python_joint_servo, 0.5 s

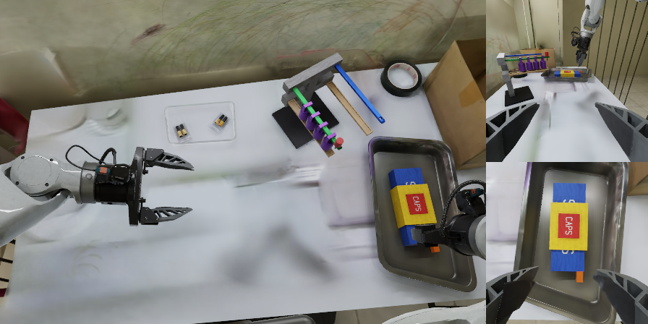R joints 67 -61 -144 -134 127 -12 10, 182 -427 102, 24 -1 -97, -5 -100 0, 78. L joints 5 -27 32 -97 -68 -30 -52, 320 63 157, -12 -97 -21, -99 12 0, 78. Camera 102 -4 864, 34 -6 -94, -12 -99 2
right.servo_j([1.169, -1.069, -2.520, -2.341, 2.209, -0.205, 0.177])
right.gripper.move(0.078)
left.servo_j([0.094, -0.475, 0.567, -1.689, -1.195, -0.527, -0.912])
left.gripper.move(0.078)

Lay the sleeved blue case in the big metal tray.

finish()
